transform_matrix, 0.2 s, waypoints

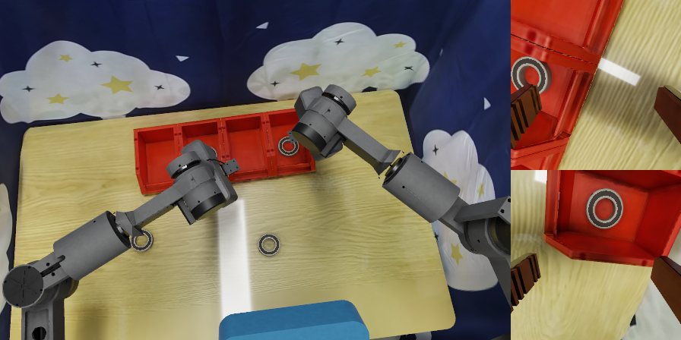R 535 -136 144, 22 2 -97, 95 21 22, 68. L 466 74 108, 22 -17 -96, -92 -38 -14, 68. Camera 145 35 1051, 33 -4 -94, -12 -99 0
right matrix: -0.213 0.951 0.222 0.535 0.977 0.213 0.024 -0.136 -0.025 0.222 -0.975 0.144; gripper: 0.068
left matrix: 0.338 -0.916 0.217 0.466 -0.911 -0.376 -0.169 0.074 0.236 -0.141 -0.961 0.108; gripper: 0.068

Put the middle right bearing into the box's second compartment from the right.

left matrix: 0.295 -0.941 0.163 0.402 -0.919 -0.326 -0.221 0.033 0.261 -0.085 -0.962 0.078
